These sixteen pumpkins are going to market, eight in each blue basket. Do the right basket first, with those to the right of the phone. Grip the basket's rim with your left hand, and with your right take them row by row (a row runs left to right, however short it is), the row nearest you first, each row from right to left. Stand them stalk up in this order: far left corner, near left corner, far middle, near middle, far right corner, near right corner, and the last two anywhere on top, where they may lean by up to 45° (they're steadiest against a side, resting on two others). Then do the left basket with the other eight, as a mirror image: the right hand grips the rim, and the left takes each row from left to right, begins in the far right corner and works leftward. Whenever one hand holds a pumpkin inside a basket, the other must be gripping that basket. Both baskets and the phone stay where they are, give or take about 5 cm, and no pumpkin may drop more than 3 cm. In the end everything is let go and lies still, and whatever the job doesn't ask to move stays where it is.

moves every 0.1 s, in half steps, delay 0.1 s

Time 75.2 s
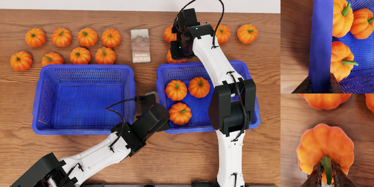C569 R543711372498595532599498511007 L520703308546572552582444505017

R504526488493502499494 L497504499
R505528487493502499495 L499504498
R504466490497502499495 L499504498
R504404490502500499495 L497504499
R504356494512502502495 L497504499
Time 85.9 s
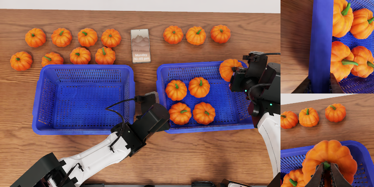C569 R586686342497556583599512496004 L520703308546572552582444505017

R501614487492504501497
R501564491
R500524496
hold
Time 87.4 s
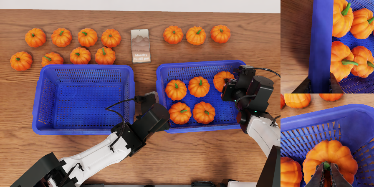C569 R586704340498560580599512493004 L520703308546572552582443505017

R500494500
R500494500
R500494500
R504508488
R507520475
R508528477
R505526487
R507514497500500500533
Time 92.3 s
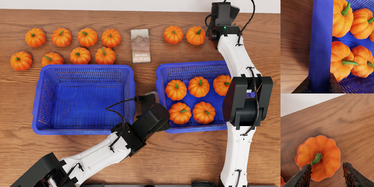C569 R589704394549567556584483448035 L520703308546572552582443505017

R501494502
R502494504
R502492504
R502500525510506504500
R504504546519510509500
R505526552521514513500
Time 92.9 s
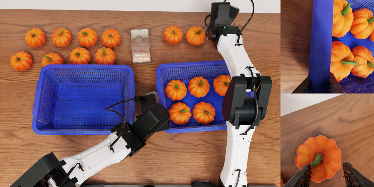C569 R590705396549567556583484446035 L520703308546572552582443505017

R506538550519516514500
R505524533514512512473
R504502520512508508473
R504520498500504504480
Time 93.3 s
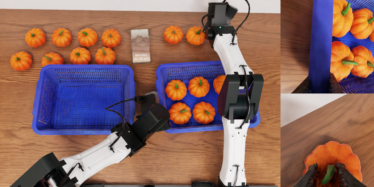C569 R589710402549565558579493440009 L520703308546572552582443505017

R502540488493502503492
R502540488493500503495
R501538491493500503495
R500470489497500503500
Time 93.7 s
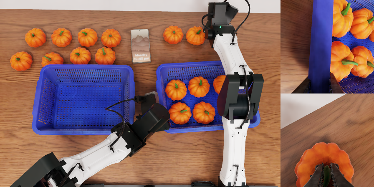C569 R590710402550565557579494439005 L520703308546572552582443505017

R500400489502500504496
R499372457497506503496
R497348436502512504496
R498320412509522505496
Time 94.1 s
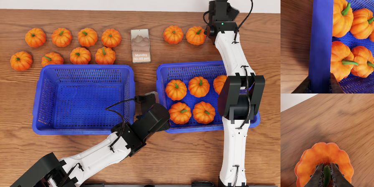C569 R590708395550572548578486439005 L520703308546572552582443505017

R498308392512530504496
R495340368514544503496
R491380350514554503496
R493424334514562503496
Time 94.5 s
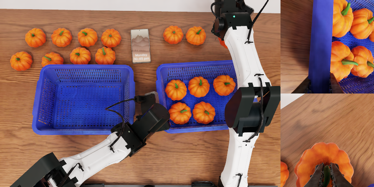C569 R589685375556574537567485428005 L520703308546572552582443505017

R497448328517568499496
R500466329522570495496
R500478335527568491496
R501500348528562490496
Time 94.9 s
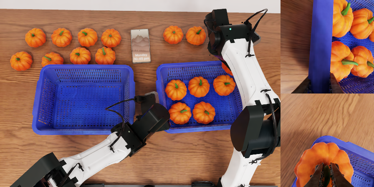C569 R587682346566574515541481411005 L520703308546572552582443505017

R501518358528556488496
R500540381531546491496
R498556401534538492496
R499556420530530494496
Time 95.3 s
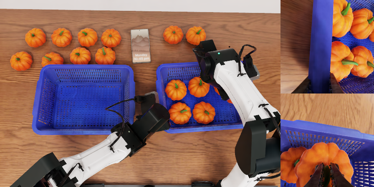C569 R585693321573569501514486402005 L520703308546572552582443505017

R499552431524522494496
R501524456518514497496
R502498480514508498496
R502492495510504498496
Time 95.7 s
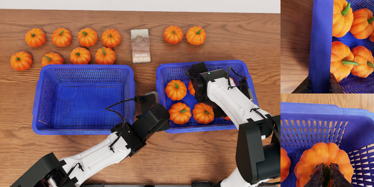C569 R585702312574567497505489401005 L520703308546572552582443505017

R503500497505502496496
R503500497
R503500497
hold
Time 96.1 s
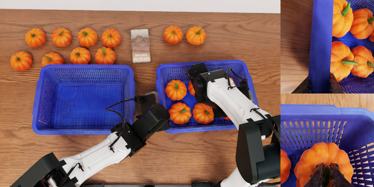C569 R585702312574567497503491400005 L520703308546572552582443505017

R500500496
hold
hold
hold
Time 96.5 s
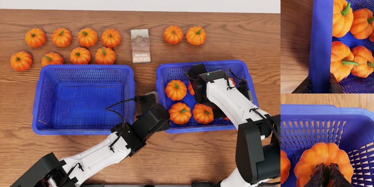C569 R585702312575566497503492400005 L520703308546572552582443505017

hold
hold
hold
hold
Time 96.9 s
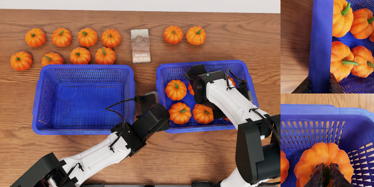C569 R585702312575566497504491400005 L520703308546572552582443505017

hold
R503514497
R503528492
R504530490
R503524492
R501514497496498502531
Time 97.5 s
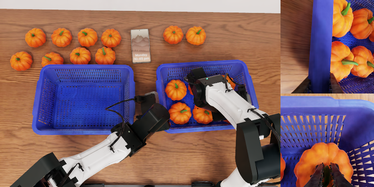C569 R585706311575566498504494400005 L520703308546572552582443505017

R501508497496498500531
R492458501498496505519
R481408506502492510500
R476394558513474527500
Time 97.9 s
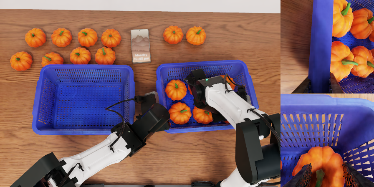C569 R585703309576565496504489401035 L520703308546572552582443505017

R474400613527458543500
R470450641509448537500
R469492648489444526500
R458512659486442519500
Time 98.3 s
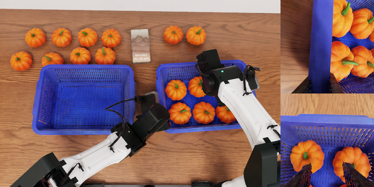C569 R582691327564575519520508402035 L520703308546572552582443505017

R457518661487444516500
R458504665495446515500
R461494670501448513500
R462496668502448510500
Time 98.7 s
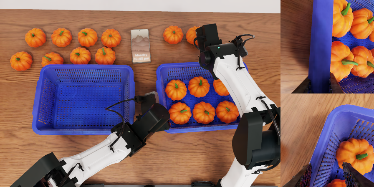C569 R576693353552579532543508410035 L520703308546572552582443505017

R463500665504448509500
R464510658506446508500
R466516653509446507500
R476550614505448507500
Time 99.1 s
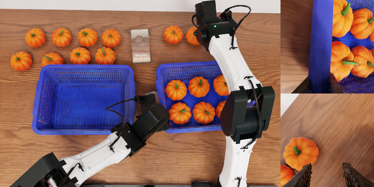C569 R571694380541578547562514423035 L520703308546572552582443505017

R483580579502450504500
R489568537494462502500
R494550511490474502500
R481532501492484501500
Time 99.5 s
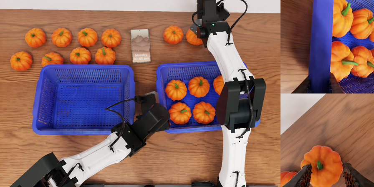C569 R569701393531576557575518436035 L520703308546572552582443505017

R470522500496492502500
R477522501496494502500
R483522501496494502500
R489520500496496502500
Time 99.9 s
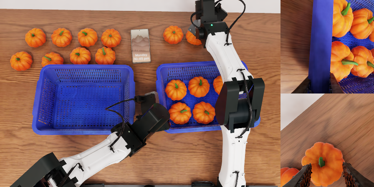C569 R567701393529576557577517438035 L520703308546572552582443505017

R496522502
R498520501
R498522501
R498520501
R498520501
R498520501
R498522501
R498520501
R498520501
R498520501
R498520501
R493528520501496502500
R489538541505496502500
R487558547
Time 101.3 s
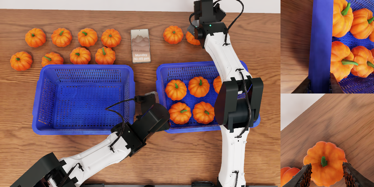C569 R566705395529576558577517438035 L520703308546572552582443505017

R484562546
R488536533505498502474
R486528519500496504474
R488542498493494503480
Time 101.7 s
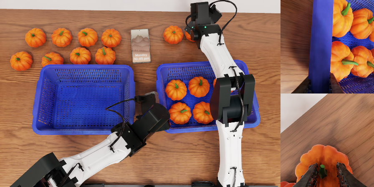C569 R566709400530573561577519439009 L520703308546572552582443505017

R491560484486496504492
R491560484486496504495
R491560484486496504500
R494494485491496504500
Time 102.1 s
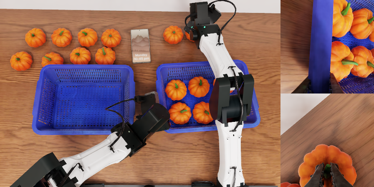C569 R566710400531573561577519439005 L520703308546572552582443505017

R495430487493494505496
R494384490502492504496
R491342504518488506496
R489314511531484507496
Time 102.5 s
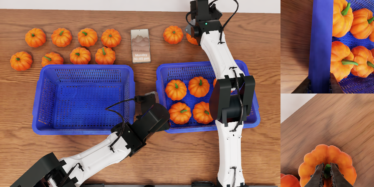C569 R566707396531578555577513438005 L520703308546572552582443505017

R491292510540480507496
R505294470535480507496
R518322425526480506496
R532378380510480502496
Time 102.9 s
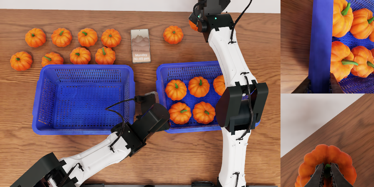C569 R565683395526569568580524445005 L520703308546572552582443505017

R545416360501484502496
R541452349494482500496
R527466348494482500496
R517484354494480500496
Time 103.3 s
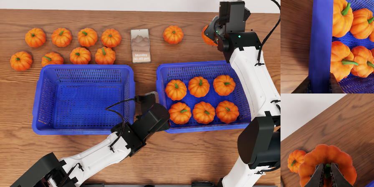C569 R573674367523572566583521448005 L520703308546572552582443505017

R513496360494478502496
R510526383494480502496
R507552404497480503496
R499582442493482503496
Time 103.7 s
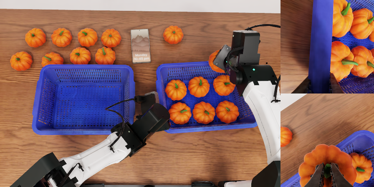C569 R576678347520575563585518451005 L520703308546572552582443505017

R497602467489484505496
R494566490495486504496
R494536496495490504496
R487510501499492503496
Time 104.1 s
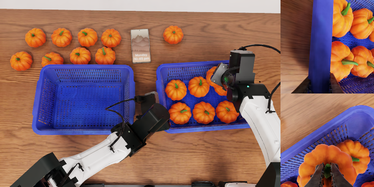C569 R577692341517578561587516454005 L520703308546572552582443505017

R483498505501496502496
R484500504
R488500503
R493500503
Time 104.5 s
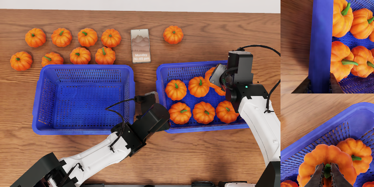C569 R576692341517577561588516455005 L520703308546572552582443505017

R494500502
R494500502
R494500502
R494500502
R494500502
R494500502
R494500502
R494500502
R494498502
R496498502
R497496503
R499512507
R500528511
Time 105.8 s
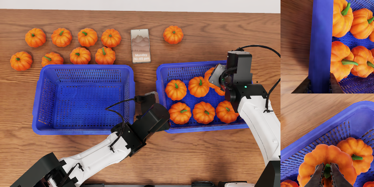C569 R576692341517577561588516455005 L520703308546572552582443505017

R499534507
R500536496
R500522496498498501532
R501510497500498500532
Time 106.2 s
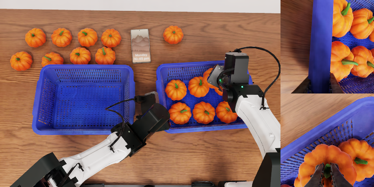C569 R576696343517577561588516455010 L520703308546572552582443505017

R493446503504498500519
R486388508508496499500
R452394566510488494500
R424412623516482487500
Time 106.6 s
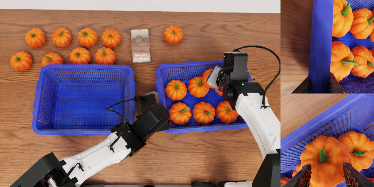C569 R573689344515579560589515457035 L520703308546572552582443505017

R405462642508476477500
R406506633498474468500
R417510632502476469500
R424502634509478470500
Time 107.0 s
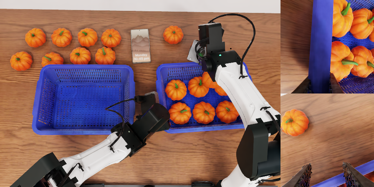C569 R556689365513577562595508470035 L520703308546572552582443505017

R438518626508482473500
R447542616505484476500
R461554594503490481500
R474556578502492484500
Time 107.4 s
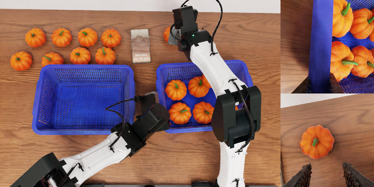C569 R543696386514574566598499480035 L520703308546572552582443505017

R490526548504496488500
R500498526505498491500
R505490513507502497500
R505494513509504501500
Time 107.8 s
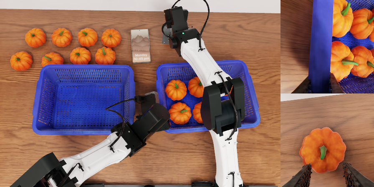C569 R540704392516574565598495482035 L520703308546572552582443505017

R504498509506504500500
R506506500
R508506499
R507506497
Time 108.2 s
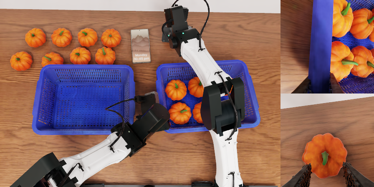C569 R540703393516572568598496481035 L520703308546572552582443505017

R507506497
R507506497
R506506498
R506506498
R506506498
R506506498
R506506498
R504504500
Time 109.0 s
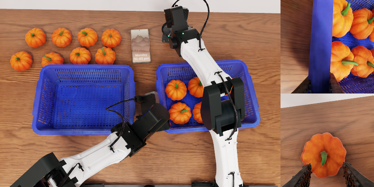C569 R540704393516572567598496481035 L520703308546572552582443505017

R504502500
R504502500
R504502500
R504502500
R504502500
R504502500
R504502500
R503502501
R502502499
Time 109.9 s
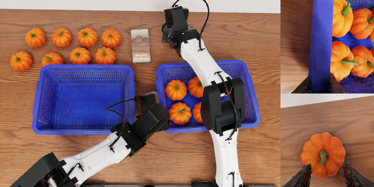C569 R541704393517572567598495480035 L520703308546572552582443505017

hold
R498508520503500501500
R493514540508500503500
R490532550508500503500
R494540548508500503500
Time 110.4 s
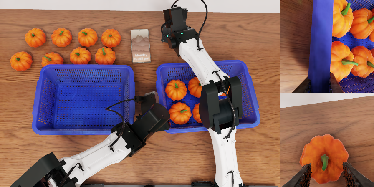C569 R540708396517571568598495480035 L520703308546572552582443505017

R498520536507500501473
R501500523505500502473
R505520502496500500480
R510538492491498499492
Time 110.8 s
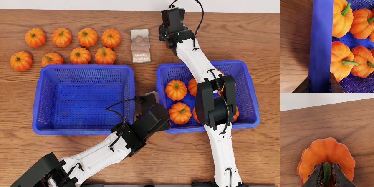C569 R539711400517570570598496480007 L520703308546572552582443505017

R510536492491498499495
R507536491491498499500
R506466493496498500500
R504396494501498502496
R504342498512496502496
